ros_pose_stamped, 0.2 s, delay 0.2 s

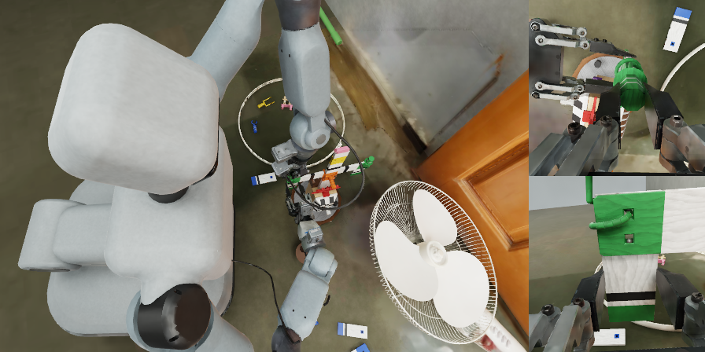R 271 192 272, -22 96 -14, 97 22 -2, 42. L 262 188 364, -6 0 -100, -41 91 2, 18. Camera 159 -190 1290, 1 38 -93, 100 -3 0
right_pose: {position: {x: 0.2712, y: 0.1915, z: 0.2716}, orientation: {x: -0.475, y: -0.586, z: -0.403, w: 0.518}}
right_gripper: {position: 0.0417}
left_pose: {position: {x: 0.2619, y: 0.1883, z: 0.3635}, orientation: {x: 0.212, y: -0.977, z: -0.006, w: 0.031}}
left_gripper: {position: 0.0175}

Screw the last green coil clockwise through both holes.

right_pose: {position: {x: 0.2713, y: 0.1917, z: 0.2719}, orientation: {x: -0.475, y: -0.586, z: -0.403, w: 0.518}}
right_gripper: {position: 0.0000}
left_pose: {position: {x: 0.2617, y: 0.1879, z: 0.3620}, orientation: {x: -0.077, y: -0.997, z: 0.003, w: 0.030}}
left_gripper: {position: 0.0000}
